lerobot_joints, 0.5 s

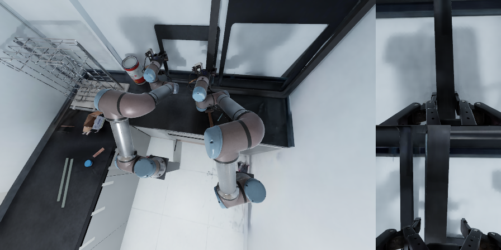R joints 114 -51 89 -203 -117 7, 751 35 289, 97 -6 -22, 5 100 -2, 76. L joints 85 -49 89 -206 -85 -1, 869 406 265, 97 1 -23, -1 100 0, 33. Camera 81 -5 954, 30 14 -94, 18 -98 -9
{"right_j1.pos": 114.1, "right_j2.pos": -50.9, "right_j3.pos": 89.2, "right_j4.pos": -203.2, "right_j5.pos": -116.7, "right_j6.pos": 6.7, "right_grip.pos": 87, "left_j1.pos": 85.3, "left_j2.pos": -48.7, "left_j3.pos": 89.3, "left_j4.pos": -206.5, "left_j5.pos": -84.9, "left_j6.pos": -0.5, "left_grip.pos": 38}

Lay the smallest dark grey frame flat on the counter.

{"right_j1.pos": 116.7, "right_j2.pos": -48.8, "right_j3.pos": 85.5, "right_j4.pos": -201.5, "right_j5.pos": -117.7, "right_j6.pos": 7.4, "right_grip.pos": 87, "left_j1.pos": 89.0, "left_j2.pos": -48.0, "left_j3.pos": 87.8, "left_j4.pos": -206.1, "left_j5.pos": -88.4, "left_j6.pos": 0.4, "left_grip.pos": 0}
